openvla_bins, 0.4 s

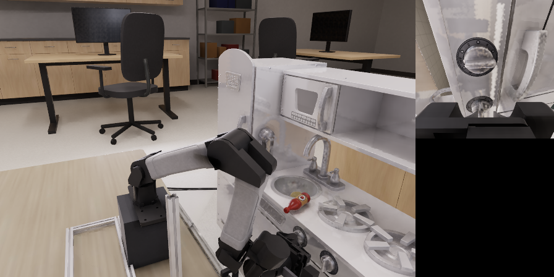R 229 280 780, 81 -3 58, -16 95 27, 30. Camera 734, 0 -94 -35

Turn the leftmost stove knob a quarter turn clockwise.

110 130 115 128 128 130 102
